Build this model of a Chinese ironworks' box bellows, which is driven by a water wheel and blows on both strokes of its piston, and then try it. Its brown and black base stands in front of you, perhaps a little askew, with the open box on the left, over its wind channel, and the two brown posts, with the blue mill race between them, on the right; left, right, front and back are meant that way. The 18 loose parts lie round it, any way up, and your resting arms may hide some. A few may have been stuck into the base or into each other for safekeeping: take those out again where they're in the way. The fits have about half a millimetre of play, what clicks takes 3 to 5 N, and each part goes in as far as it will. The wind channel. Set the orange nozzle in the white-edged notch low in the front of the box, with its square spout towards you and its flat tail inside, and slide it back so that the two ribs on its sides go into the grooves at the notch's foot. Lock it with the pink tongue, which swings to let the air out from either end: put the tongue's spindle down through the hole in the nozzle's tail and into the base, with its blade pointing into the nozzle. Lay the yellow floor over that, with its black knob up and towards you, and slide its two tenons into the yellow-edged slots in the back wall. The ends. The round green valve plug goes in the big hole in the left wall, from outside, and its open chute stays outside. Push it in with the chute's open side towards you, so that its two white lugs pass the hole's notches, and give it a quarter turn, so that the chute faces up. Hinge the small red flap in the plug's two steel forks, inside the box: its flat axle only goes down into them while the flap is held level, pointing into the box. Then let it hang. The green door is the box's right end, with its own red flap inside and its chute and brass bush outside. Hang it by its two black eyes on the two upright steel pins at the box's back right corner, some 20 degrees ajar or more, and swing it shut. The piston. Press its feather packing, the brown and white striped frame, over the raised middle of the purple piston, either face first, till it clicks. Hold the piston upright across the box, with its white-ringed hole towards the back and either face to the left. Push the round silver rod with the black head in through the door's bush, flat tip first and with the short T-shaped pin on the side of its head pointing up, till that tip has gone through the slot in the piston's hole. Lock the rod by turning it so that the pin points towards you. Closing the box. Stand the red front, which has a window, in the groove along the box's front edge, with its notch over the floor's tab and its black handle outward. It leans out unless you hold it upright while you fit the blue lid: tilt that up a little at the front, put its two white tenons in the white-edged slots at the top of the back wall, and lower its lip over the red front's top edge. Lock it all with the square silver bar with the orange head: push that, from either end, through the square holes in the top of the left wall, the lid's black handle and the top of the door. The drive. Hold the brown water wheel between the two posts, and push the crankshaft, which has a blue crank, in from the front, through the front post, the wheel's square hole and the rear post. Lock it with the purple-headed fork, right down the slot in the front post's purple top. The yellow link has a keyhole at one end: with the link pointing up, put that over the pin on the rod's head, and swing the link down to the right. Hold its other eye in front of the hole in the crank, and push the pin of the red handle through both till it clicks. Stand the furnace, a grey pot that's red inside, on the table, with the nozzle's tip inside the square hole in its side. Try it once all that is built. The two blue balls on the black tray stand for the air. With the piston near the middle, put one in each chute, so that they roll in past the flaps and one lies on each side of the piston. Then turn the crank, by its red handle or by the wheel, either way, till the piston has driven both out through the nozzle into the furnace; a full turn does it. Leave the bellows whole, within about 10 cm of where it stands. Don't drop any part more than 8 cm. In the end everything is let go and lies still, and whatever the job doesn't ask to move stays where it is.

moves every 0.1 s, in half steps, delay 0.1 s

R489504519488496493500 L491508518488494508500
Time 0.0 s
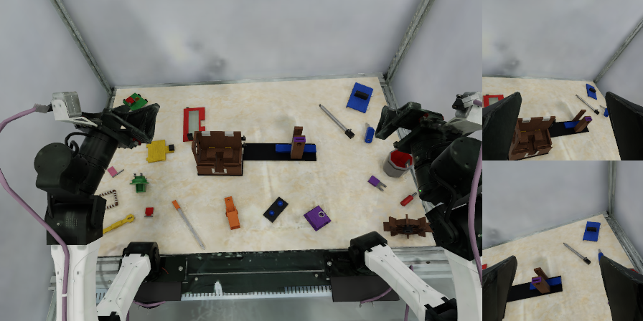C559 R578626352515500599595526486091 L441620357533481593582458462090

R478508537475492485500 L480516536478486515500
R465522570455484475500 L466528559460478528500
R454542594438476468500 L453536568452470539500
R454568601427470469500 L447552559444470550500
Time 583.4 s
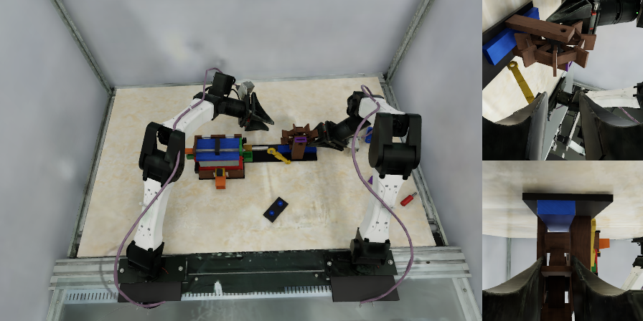C559 R549728400438579501499500400027 L516705405593537500537407502033

R500512500
R500510500
R500506500
R501504502
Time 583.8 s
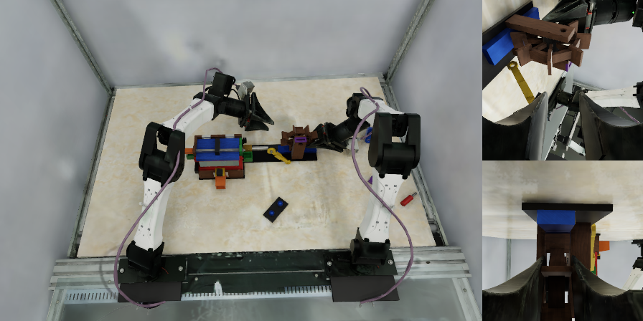C559 R549730400438579501499501400027 L516705405593537500537407502033

hold
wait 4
R500502500500500500523
R500502500500500500523
R500502500500500500522
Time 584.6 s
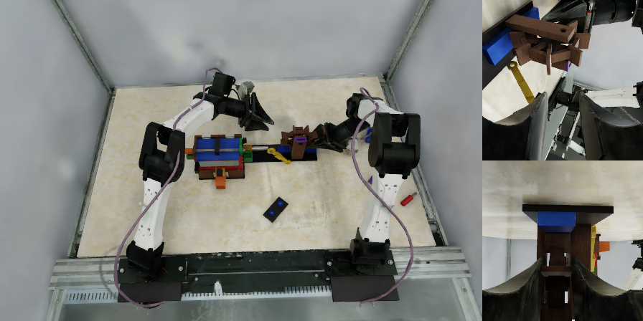C559 R549730400438579501499501400048 L516705405593537500537407502033

hold
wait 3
R511476499
R524456499
R533432499
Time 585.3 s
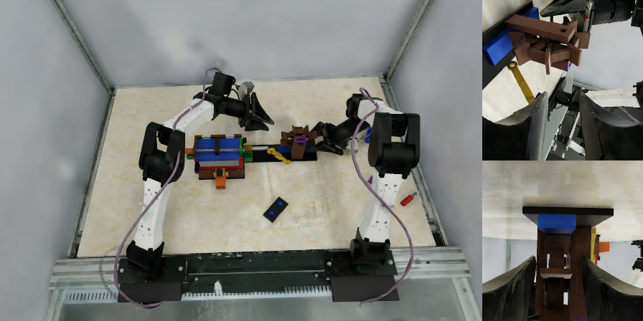C559 R549730400438579500500500400049 L516705405593537500537407502033

R544414503
R549410500510494493500
R549414491517486489500
R552424483531474481500
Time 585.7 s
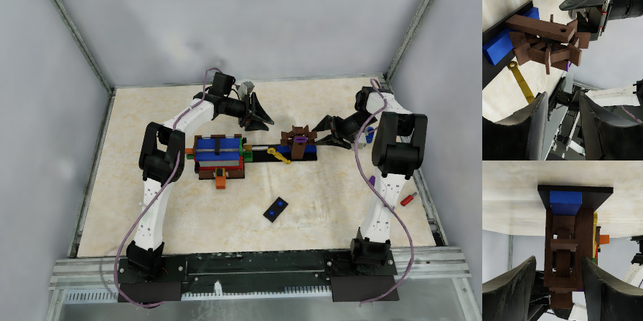C559 R556722402439579502501503400049 L516705405593537500537407502033

R558428483542464473500
R566434485554454465500
R572442492562448459500
R577452494564444453500
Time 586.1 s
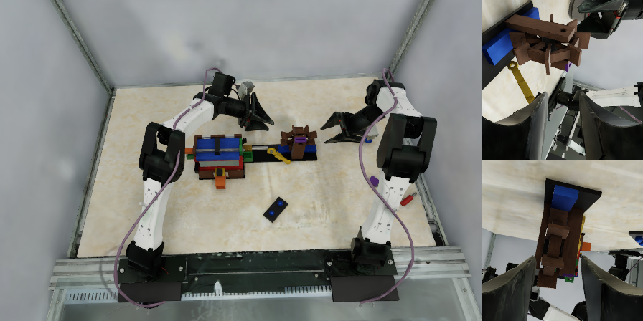C559 R564717400448585507520521404049 L516705405593537500537407502033

R581460498564442449500
R587468504564440444500
R590474507560440441500
R594478510558438436500
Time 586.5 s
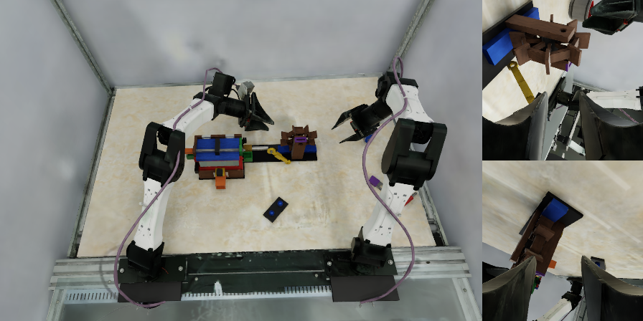C559 R574715399463591518551536422049 L516705405593537500537407502033

R596478515556438433500
R602474521552440430500
R609470527552440428500
R612468534548442425500
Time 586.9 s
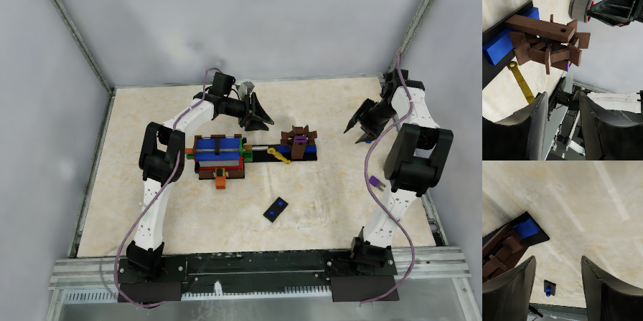C559 R586716399481594529580532449049 L516705405593537500537407502033

R616470537545444423500
R606486548539452430500
R595500558535460436500
R572512561528476453500
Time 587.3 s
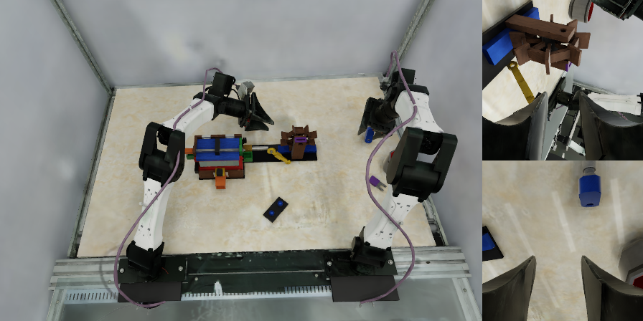C559 R598718402498592539596512475049 L516705405593537500537407502033

R554520560523486469500
R537514553517494480500
R527516542514498487500
R521504530511500490500
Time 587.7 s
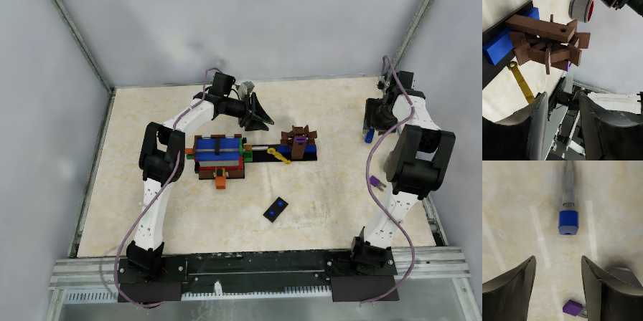C559 R603723407504590544598504483049 L516705405593537500537407502033

R519492524512502492500
R515488522510502493500
R514488520510502493500
R515490517508502494500
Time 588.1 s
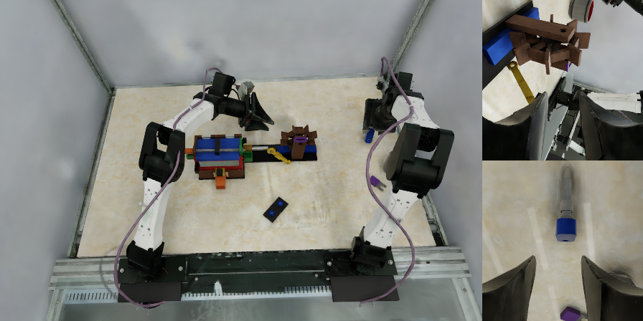C559 R603723408505589545599503483049 L516705405593537500537407502033

R513490518508502494500
R512490514506502495500
R510492511505502497500
R506494508
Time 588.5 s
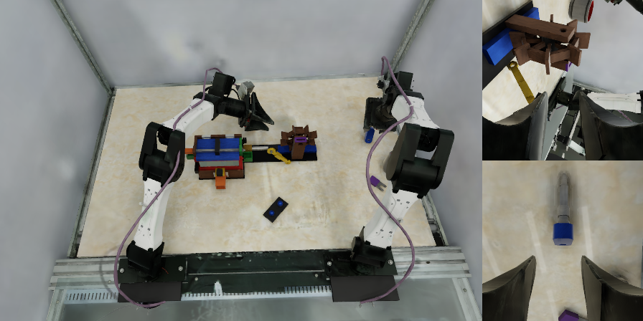C559 R604723410507588548598501483049 L516705405593537500537407502033

R504496505
R504496503
hold
hold
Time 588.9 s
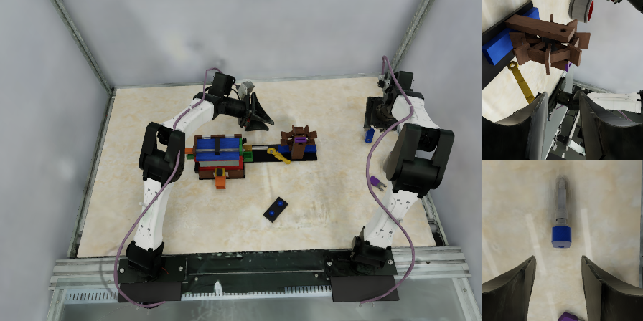C559 R605722410508587548598501482049 L516705405593537500537407502033

hold
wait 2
R502510504 L509514496
R504522509499502503500 L516526492
R507534514 L523538489
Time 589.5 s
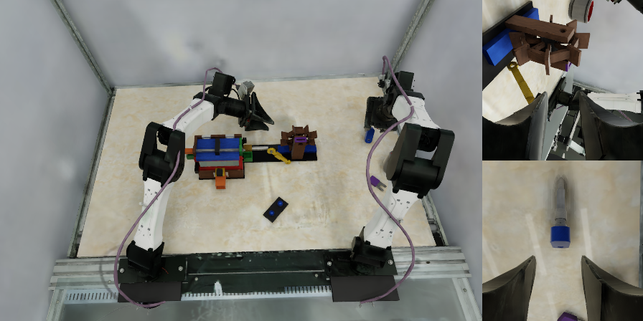C559 R605724410508588548598501482049 L516705405593536501536407500033

R506540517 L529552486
R503532519 L537556484494502501500
R501518520 L539554488
R499508516 L529546490
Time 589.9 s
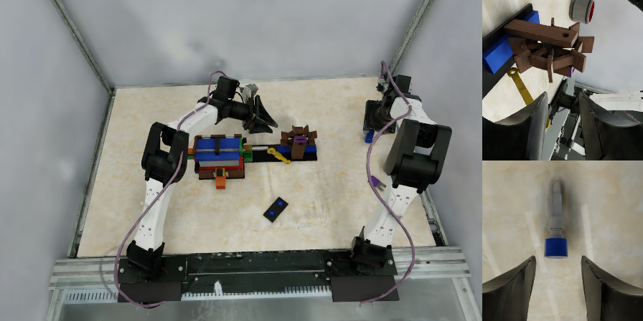C559 R606730412507588546598502482049 L521710404593535499535407500033

R497504512 L524538495
R499502512 L523528498
R498502510 L523526498
R497504508 L522526496
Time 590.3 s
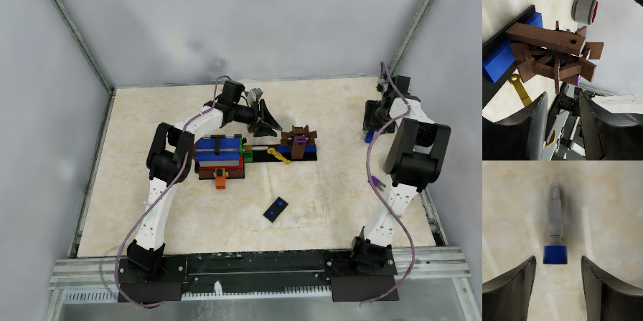C559 R607730413508588547598501482049 L524713403594535499535406501033

R497504508501500502491 L521522498
R495504509501500502491 L520516499
R497502508501500502493 L517514503
R496502506 L517510503
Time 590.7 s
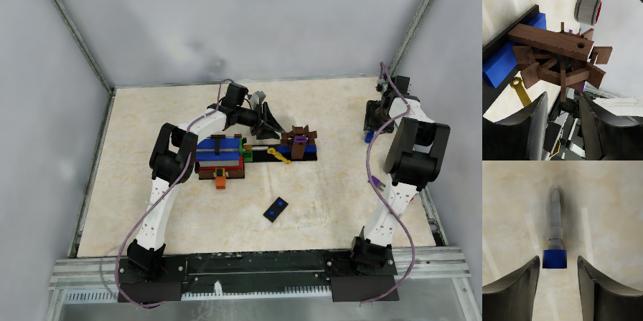C559 R607731413508588547598501482041 L526715402593536498536407502033

R495500504 L515506504
R495500504 L515504504
R495500503 L512504503
R495500503 L511504504
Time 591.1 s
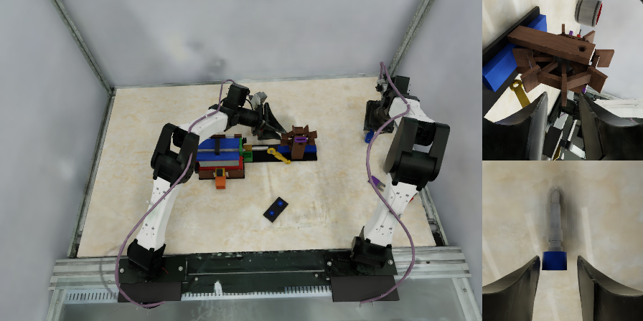C559 R607731414508588547598501482041 L527715402593536498536407502033

R495500503 L508506503
R497500504 L508506503
R496500502 L507506501
L504504500
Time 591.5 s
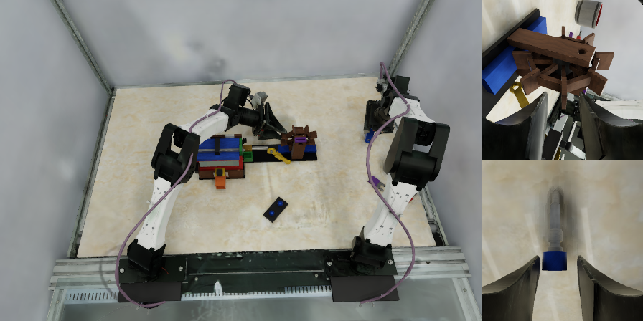C559 R607731414508588547598501482041 L528716403593537499537407503033

hold
hold
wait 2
R496498500 L502498499502500499490
R492498502 L503498496500500500490
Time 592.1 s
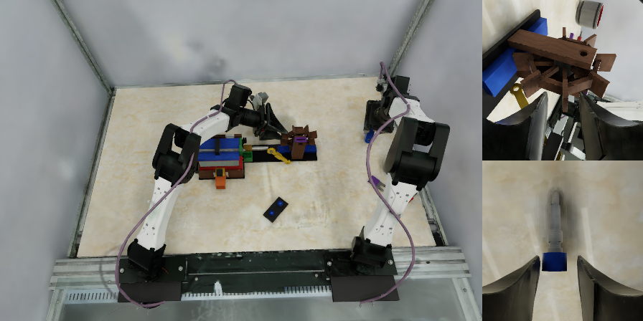C559 R607731414508588547598502481041 L528716403593537499537407502030

R494498501500500500493 L503498496500500500484
R496498500500500500493 L503500496500500500490
R496498500500500500495 L503500496500500500493
R497498499 L501500497
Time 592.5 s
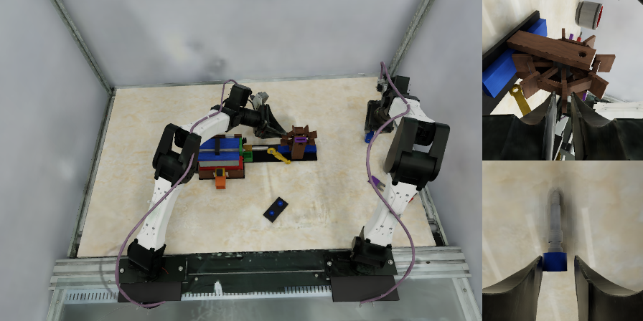C559 R607731414508588547598502481034 L528716403593536499536407502014

R496498500 L500500496
R496498500 L500500496
R497498499500498500493 L500500496498500501495
R497498499500498500493 L498500496498500501495
R497498499500498500495 L498500496
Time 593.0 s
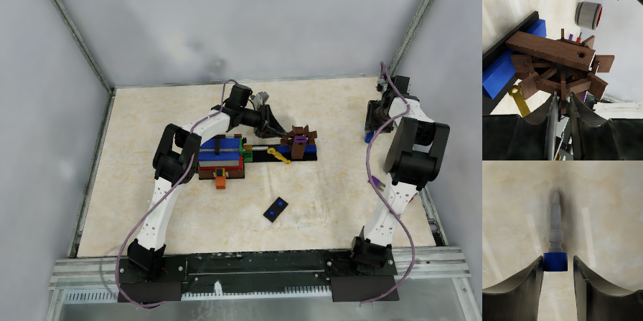C559 R607731414508588547598502481028 L529716403593536499536407502008

L496500497
hold
hold
R500498500500500500492 L496500497500500500493
R500498500500500500492 L496500497500500500493
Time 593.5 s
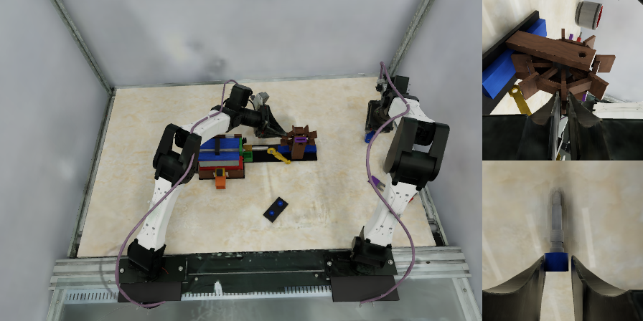C559 R607731414507588547598502481025 L529716403593536499536407502006

R500498500500500500495
hold
hold
R500498500500500500506
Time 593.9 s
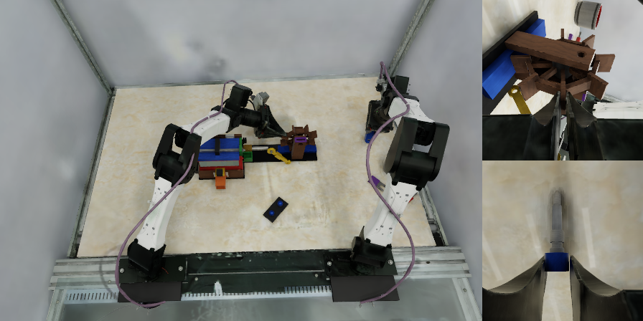C559 R607731414507588547598502481025 L529716402593536499536407501005

R500498500500500500490
hold
hold
hold
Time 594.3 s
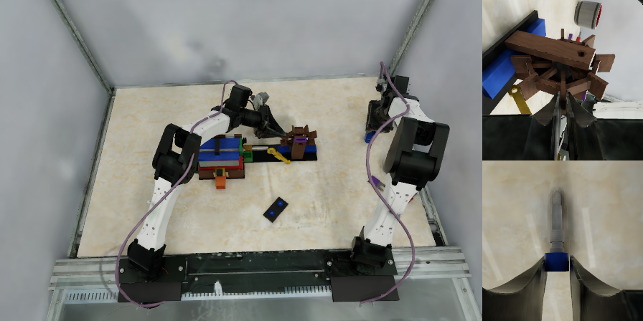C559 R607731414507588547598502481025 L529716402593536499536407501005

hold
hold
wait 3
R499472494 L502492499
R497448490 L502486499
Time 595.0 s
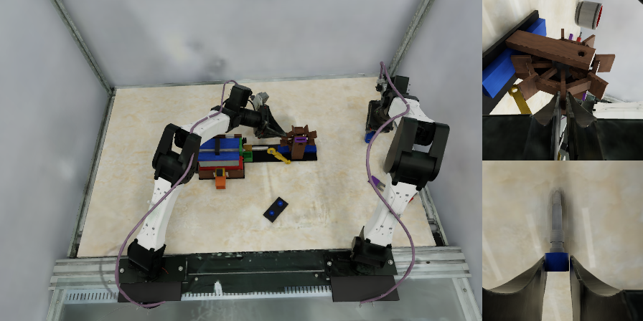C559 R606731414507588547598502481025 L529716402593536500536407502005

R492422475504498498490 L502478499
R489398463511498495490 L502470499
R472386434521494488490 L504468500
R457392407527490482490 L504464500
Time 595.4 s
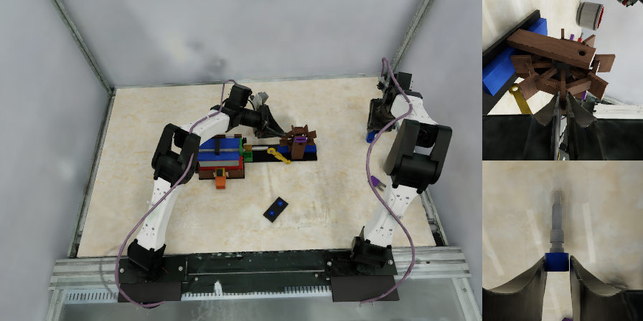C559 R603719406508587549598502482025 L528716402592538500538408503005

R437424384527488478490 L506464499
R429448388532486473490 L506462499500504496496
R424468399535488472490 L508460498502504495496
R421476407539488470490 L508460498502504495496
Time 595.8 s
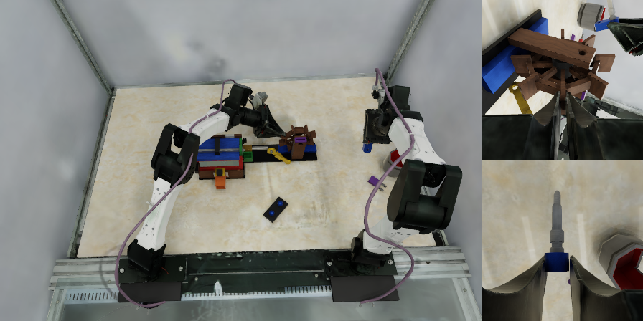C559 R590713387509582557599496491025 L528716402592540501540408503005

R418480418541492469490 L509460500501504493496
R416482423543494470490 L508460498501504493496
R416488434543500474490 L509460500503504492496
R420494441540506476490 L509460500503504492496
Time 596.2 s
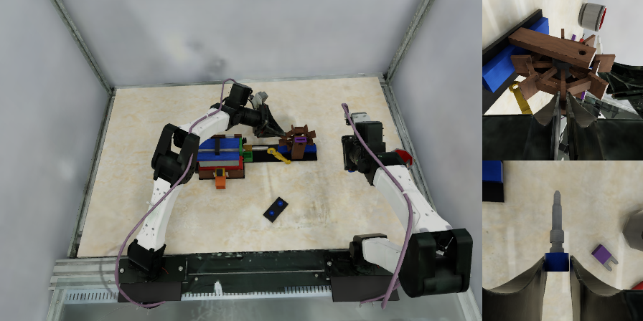C559 R572712370509570571598483505025 L528716402592540501540408503005

R428498453539512479490 L509460500503504492496
R432500462537516480490 L509462500503504492496
R429506473538520482490 L509464500502504490496
R421508483541522480490 L509464500502504490496
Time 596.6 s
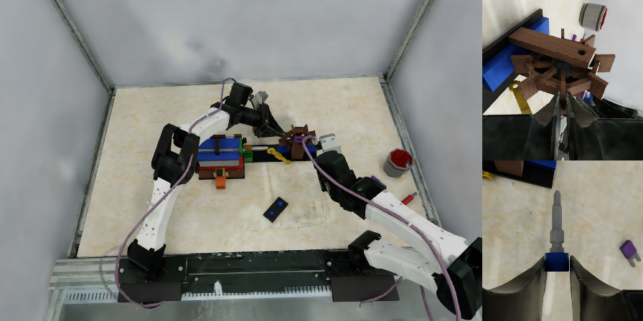C559 R553712360506560580595473513025 L528715402591541501541409503005

R428512517535526485490 L509466500502504490496
R435508550532528493490 L507466501502504490496
R465484570531530505490 L506470499504504489496
R480460572533524513490 L506472499504504489496
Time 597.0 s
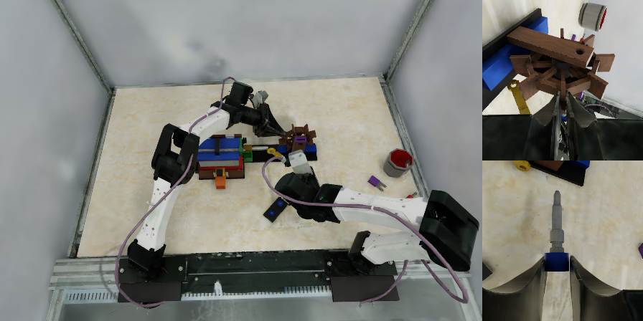C559 R540720360513555582592461511025 L528715402591541500541409504005

R496460560528520511490 L506472499504504489496
R509470549522516505490 L506472499504504489496
R510478539517514498490 L506474499504504489496
R510480533516512497490 L506474499505504491496
